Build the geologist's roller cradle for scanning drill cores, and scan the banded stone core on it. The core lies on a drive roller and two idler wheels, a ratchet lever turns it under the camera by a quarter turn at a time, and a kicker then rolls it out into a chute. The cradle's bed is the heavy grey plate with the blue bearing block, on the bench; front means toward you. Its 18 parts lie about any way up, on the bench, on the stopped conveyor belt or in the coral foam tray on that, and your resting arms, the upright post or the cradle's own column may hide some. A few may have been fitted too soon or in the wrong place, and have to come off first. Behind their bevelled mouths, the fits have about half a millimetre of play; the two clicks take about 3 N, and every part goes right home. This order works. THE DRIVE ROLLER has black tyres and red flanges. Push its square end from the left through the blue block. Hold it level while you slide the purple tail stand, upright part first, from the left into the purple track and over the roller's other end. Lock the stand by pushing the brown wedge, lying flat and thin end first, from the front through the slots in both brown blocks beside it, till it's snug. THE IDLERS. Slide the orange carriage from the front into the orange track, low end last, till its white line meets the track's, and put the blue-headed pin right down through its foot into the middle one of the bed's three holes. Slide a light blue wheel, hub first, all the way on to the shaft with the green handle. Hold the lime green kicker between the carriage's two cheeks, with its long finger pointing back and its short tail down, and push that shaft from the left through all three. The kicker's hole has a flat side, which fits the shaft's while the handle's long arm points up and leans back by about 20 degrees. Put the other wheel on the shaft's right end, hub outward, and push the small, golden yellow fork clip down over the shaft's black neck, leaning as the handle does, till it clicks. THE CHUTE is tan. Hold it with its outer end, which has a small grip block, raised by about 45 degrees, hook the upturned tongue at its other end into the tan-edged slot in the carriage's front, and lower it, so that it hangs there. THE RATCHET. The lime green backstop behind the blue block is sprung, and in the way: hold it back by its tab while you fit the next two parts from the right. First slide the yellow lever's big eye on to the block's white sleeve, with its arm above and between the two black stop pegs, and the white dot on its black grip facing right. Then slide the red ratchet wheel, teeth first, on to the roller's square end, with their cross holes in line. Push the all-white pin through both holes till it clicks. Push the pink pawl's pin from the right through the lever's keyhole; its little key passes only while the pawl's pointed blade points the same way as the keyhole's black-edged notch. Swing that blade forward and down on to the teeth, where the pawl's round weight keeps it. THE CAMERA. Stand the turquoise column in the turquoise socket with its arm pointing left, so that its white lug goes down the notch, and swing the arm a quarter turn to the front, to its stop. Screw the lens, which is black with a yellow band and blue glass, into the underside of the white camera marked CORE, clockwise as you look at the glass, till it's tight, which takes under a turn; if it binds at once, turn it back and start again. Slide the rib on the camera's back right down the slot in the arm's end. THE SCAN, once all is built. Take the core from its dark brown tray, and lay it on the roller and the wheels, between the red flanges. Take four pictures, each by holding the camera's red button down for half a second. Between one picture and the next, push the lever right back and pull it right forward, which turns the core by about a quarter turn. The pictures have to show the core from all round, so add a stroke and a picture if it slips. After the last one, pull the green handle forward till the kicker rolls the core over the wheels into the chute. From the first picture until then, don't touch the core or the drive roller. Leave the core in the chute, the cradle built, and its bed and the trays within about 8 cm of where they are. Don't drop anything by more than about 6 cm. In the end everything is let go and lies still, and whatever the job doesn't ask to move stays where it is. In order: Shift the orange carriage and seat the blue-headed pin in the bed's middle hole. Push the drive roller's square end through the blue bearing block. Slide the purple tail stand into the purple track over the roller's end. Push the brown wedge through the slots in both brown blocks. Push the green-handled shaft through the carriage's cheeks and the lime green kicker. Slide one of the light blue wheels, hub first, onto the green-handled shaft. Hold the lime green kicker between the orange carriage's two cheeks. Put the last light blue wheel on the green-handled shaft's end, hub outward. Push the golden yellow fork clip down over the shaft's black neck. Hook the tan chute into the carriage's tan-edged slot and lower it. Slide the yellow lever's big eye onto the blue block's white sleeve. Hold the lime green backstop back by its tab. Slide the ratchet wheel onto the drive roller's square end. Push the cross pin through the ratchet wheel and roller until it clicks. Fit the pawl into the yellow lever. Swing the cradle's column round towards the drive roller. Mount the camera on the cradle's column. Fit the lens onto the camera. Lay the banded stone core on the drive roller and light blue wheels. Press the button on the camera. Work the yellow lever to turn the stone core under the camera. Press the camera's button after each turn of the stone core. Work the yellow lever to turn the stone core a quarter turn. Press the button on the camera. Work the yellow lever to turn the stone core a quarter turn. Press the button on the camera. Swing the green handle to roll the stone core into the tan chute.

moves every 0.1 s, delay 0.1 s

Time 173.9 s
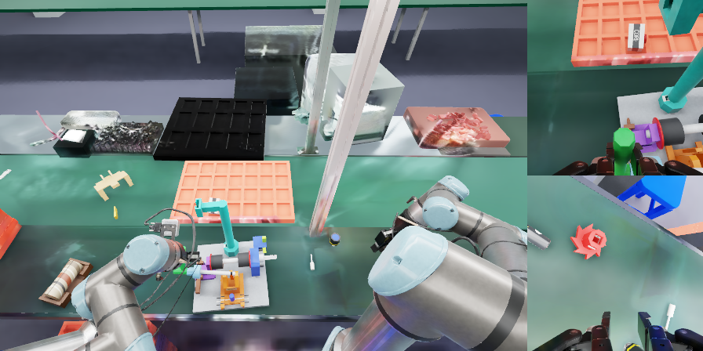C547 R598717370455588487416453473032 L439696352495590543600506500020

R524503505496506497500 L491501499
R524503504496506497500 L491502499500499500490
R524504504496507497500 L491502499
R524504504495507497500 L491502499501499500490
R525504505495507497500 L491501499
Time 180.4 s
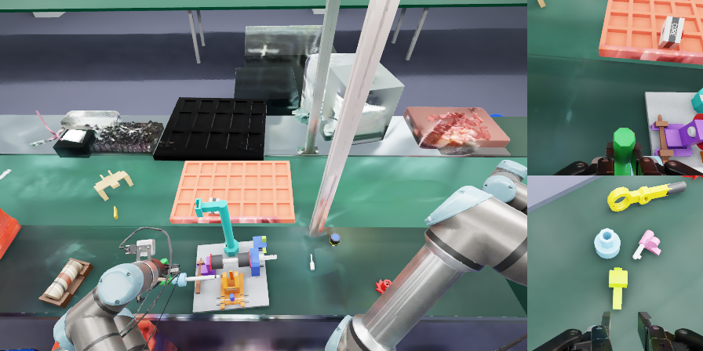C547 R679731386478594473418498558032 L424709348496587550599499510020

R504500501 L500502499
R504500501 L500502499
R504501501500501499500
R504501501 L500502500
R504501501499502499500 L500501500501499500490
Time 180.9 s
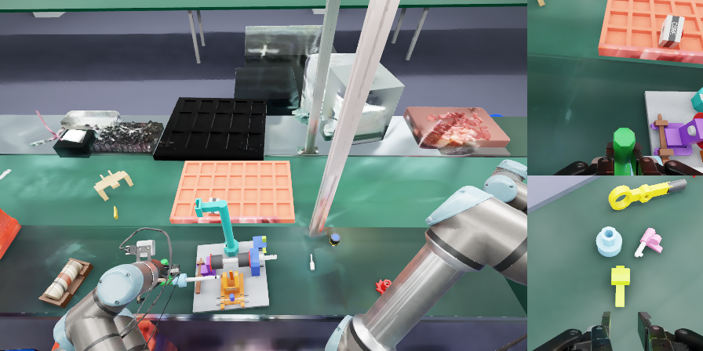C547 R680731386479594473419499559032 L424709348496587550599499510020

R505500502 L500501500
R505500502
R504500501
R503500501
hold
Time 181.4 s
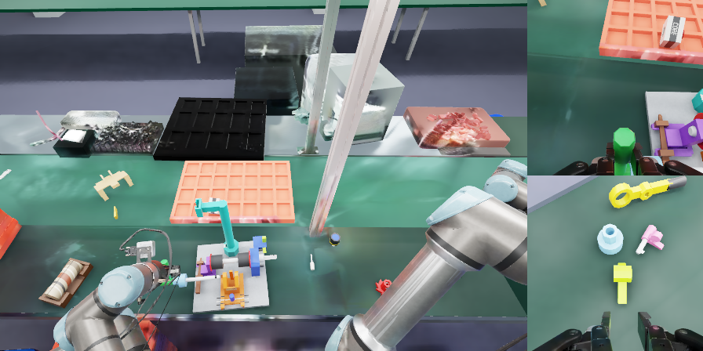C547 R681731386479594472420500560032 L424710348496586550599498511020

hold
hold
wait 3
R496504496501500499500
R493507493
R492508492502500498500
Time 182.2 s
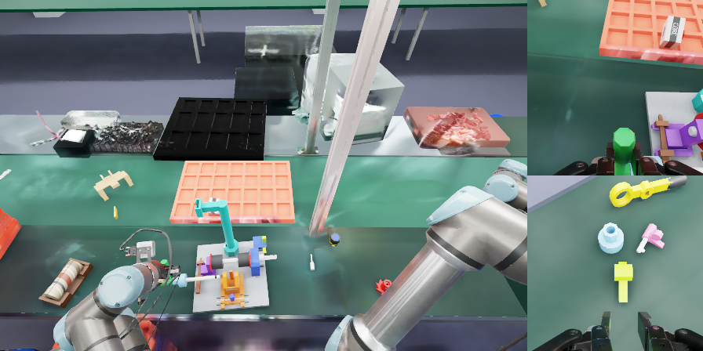C547 R681732386479594472420500560032 L424710348496586550599498511020

R492507490
R492507490
R491508490502500498500
R493506492
R493506492
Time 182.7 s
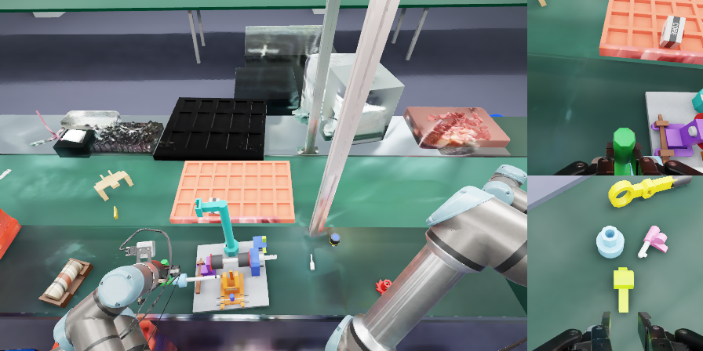C547 R679735383481595474420500560032 L424710348496586550599498511020

R494506493
R494506493502500499500
R494506494
R495506494
R496506495
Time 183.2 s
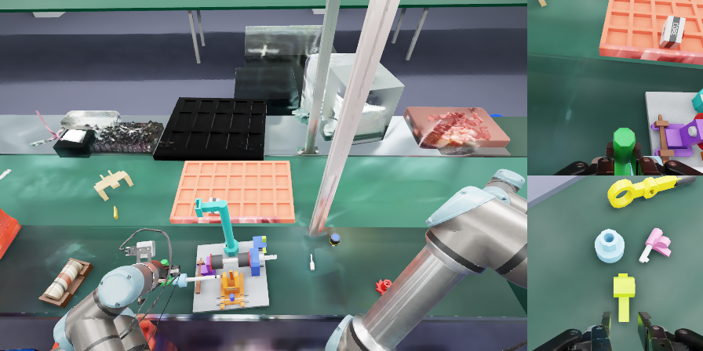C547 R677737381481595475420500560032 L424710348496586550599498511020

R496505496
R497505497
R497505497
R498504498
R498504498
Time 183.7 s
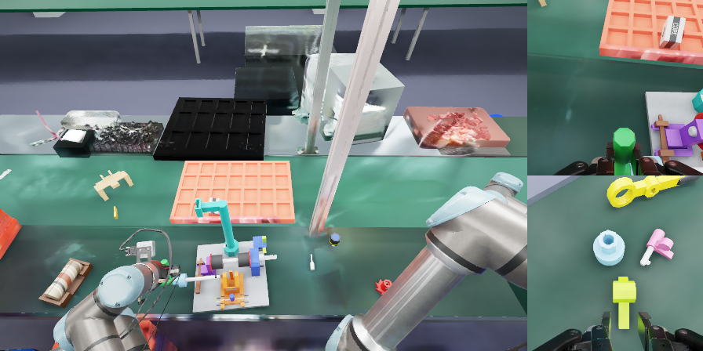C547 R676739380482595476420500560032 L424710348496586550599499511020

R499504498
R499503498
R499503499
R499504499
R499503499
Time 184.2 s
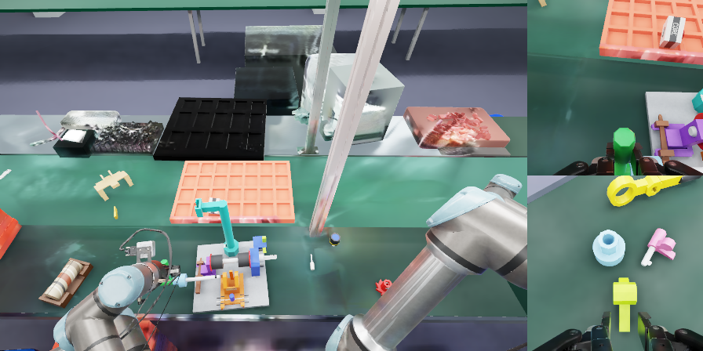C547 R676740380482595476420500560032 L424710348496586550599499511020

R499504499
R498504499
R498504498
R498504499
R499504499
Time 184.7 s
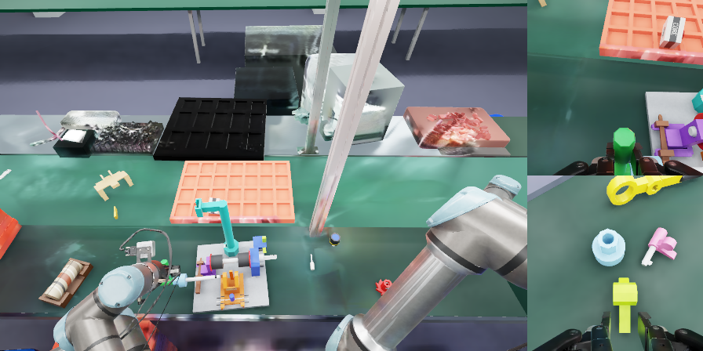C547 R676741379482595476420500560032 L424710348496586550599498511020

R499504499
R499504499
R499504499
R499503499
R499502499500500500468
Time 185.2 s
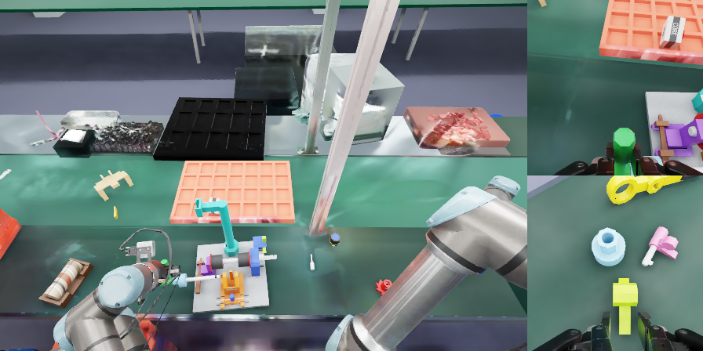C547 R676742379482595476420500560032 L424710348496586550599498511020

R499501499500500500468
R499501499500500500468
hold
R500500499500500500483
R500500500500500500489
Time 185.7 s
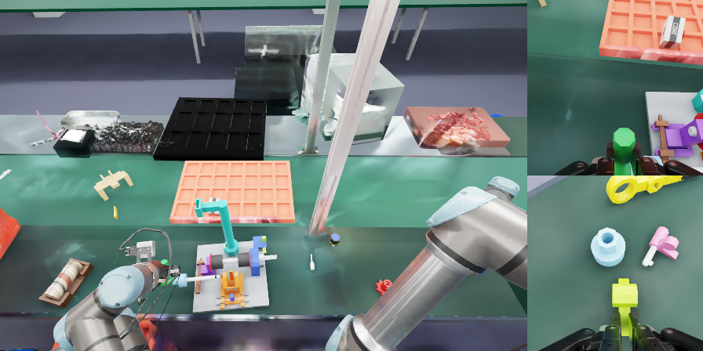C547 R676742379482595476420500560012 L424710348496586550599498511020

R500500500500500500489
R500500500500500500489
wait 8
R498494499
R496488499
R495483499
R494478500
R494479500
R490482500501499500490
R486484500
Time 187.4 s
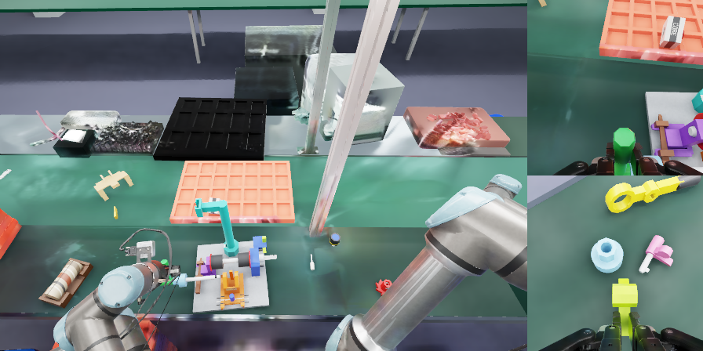C547 R674738378482595476420500560012 L424710348496586550599498511020

R482486500
R479488500502499500490
R477488500
R476489499502498500490
R476489499
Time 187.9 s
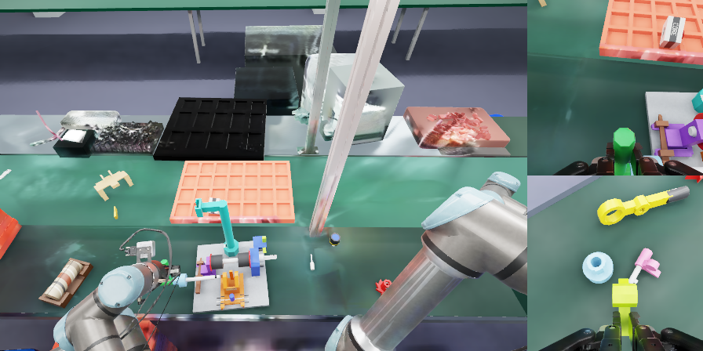C547 R669734378482596477420499560012 L424710348496586550599498511020

R477490499
R477490499502498500490
R477490500
R477490500
R476490500502498500490
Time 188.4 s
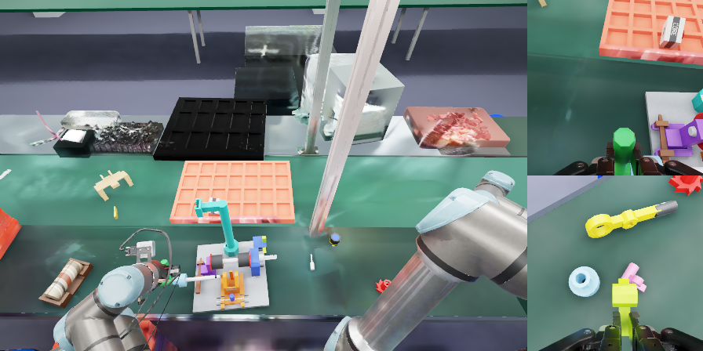C547 R662732377482596478419498558012 L424710348496586550599498511020

R476490499
R476490499
R476490499502498500490
R476490499
R481492500
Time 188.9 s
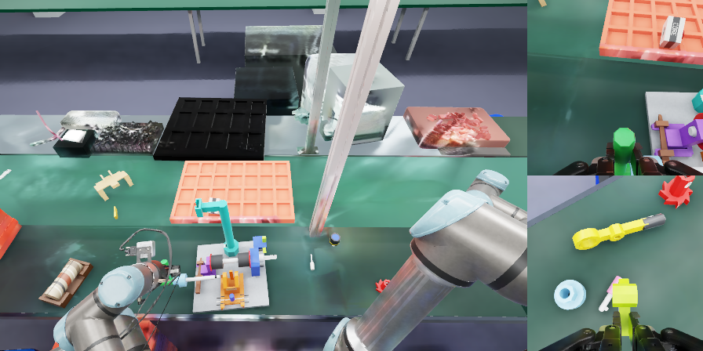C547 R655729376482596479418497557012 L424710348496586550599498511020

R481492500
R480492500501499501490
R479491499
R477491499502498501490
R476491499
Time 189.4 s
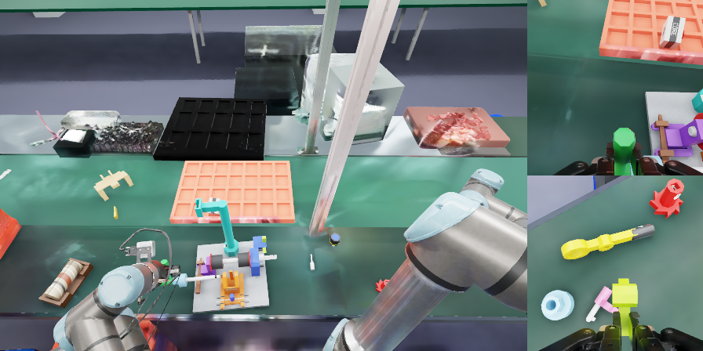C547 R649727376481596480417496556012 L424710348496586550599498511020

R476491499
R476490499
R476490499502498500490
R481492499
R480492499
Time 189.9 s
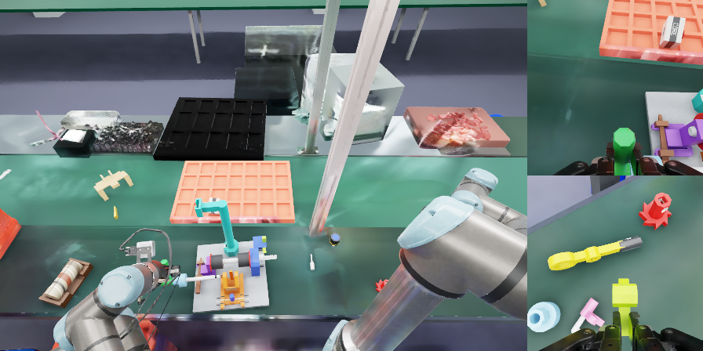C547 R642725375481596481416494554012 L424710348496586550599498511020

R480492499
R479492499501499500490
R477491499502499500490
R476491499
R476491499502498500490
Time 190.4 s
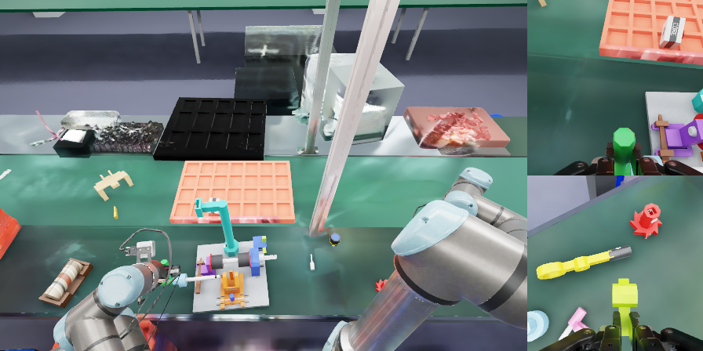C547 R636723374481597482416493553012 L424710348496586550599498511020

R476490499
R476490499
R481492499
R480492499501498500490
R480493499
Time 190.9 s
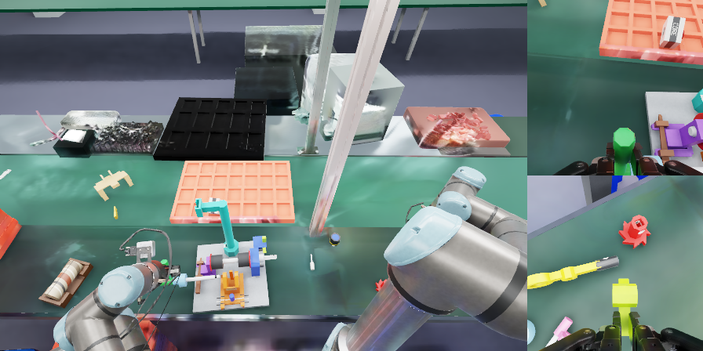C547 R630721373481597483415493552012 L424710348496586550599498511020

R478492499502498501490
R477492499
R476491499
R476491499502498500490
R475491498
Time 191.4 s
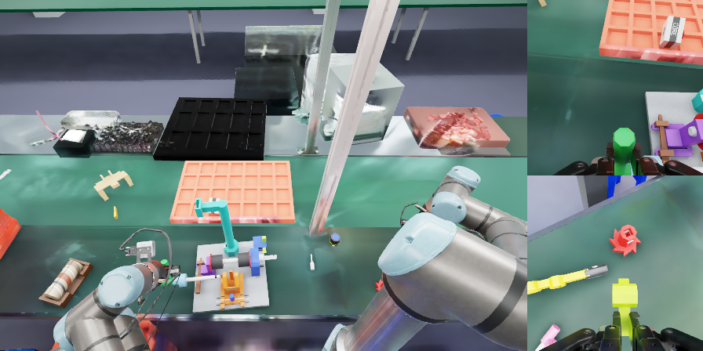C547 R624719373481597484414491551012 L424710348496586550599498511020

R475491498
R480493499
R481493499501499500490
R480493499501498501490
R478493499
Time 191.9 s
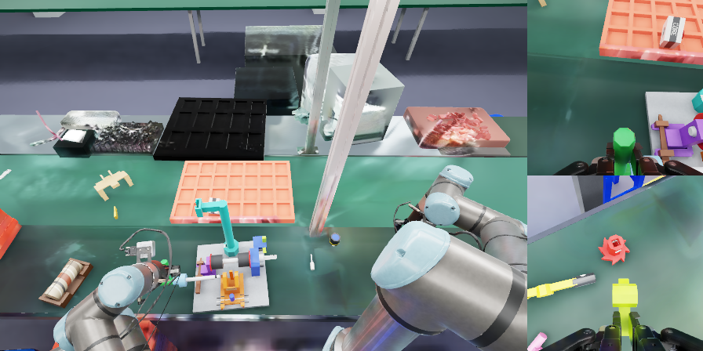C547 R617717372481597485414491550012 L424710348496586550599498511020

R477492498502498501490
R476492498
R475492498
R475492498502498500490
R475492498
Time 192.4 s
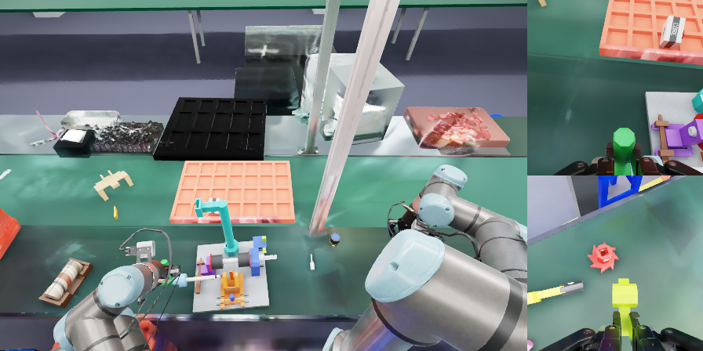C547 R611715371481597486413489548012 L424710348496586550599498511020

R480494499
R480494499
R480494499501498500490
R478494499
R476494498502498500490
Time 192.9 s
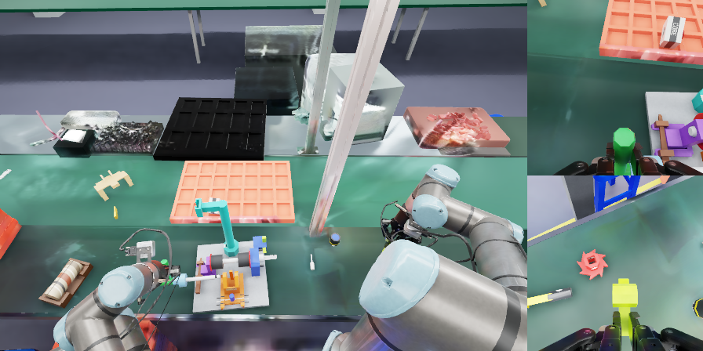C547 R605713370481597487412489546012 L424710348496586550599498511020

R475493498502498500490
R475493498502498501490
R475493499502498501490
R475493499502498501490
R480495499
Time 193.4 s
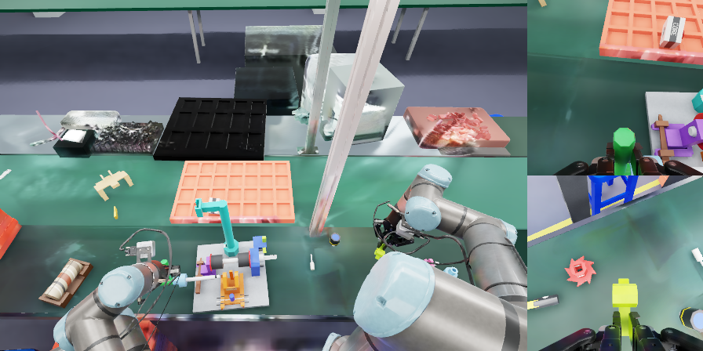C547 R597711369480597488411488545012 L424710348496586550599498511020

R480495498501498500490
R479495498
R478495498501498500490
R476494498502498500490
R475494498502497500490
